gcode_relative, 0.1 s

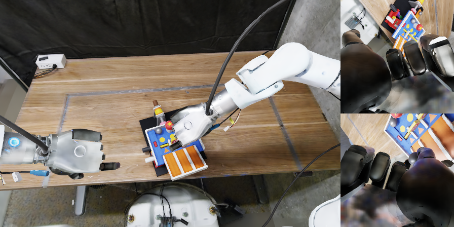R 322 -33 280, 24 7 -97, 19 -98 -3, 25, tips -17 -148 238, -17 -183 240, 3 -143 142, 23 -147 143, 40 -148 124. L 243 206 344, 29 7 -96, 25 -97 1, 71, tips -52 127 234, -53 211 234, -19 151 138, 1 153 133, 18 163 120. Camera 34 36 875, 55 -5 -83, -10 -100 0

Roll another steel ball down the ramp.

T1 G91 G1 X-6.7 Y-1.2 Z-6.4 A0.0 B-0.6 C0.5 S0.0
T2 G91 G1 X0.0 Y0.0 Z0.0 A0.0 B0.0 C0.0 S73.2
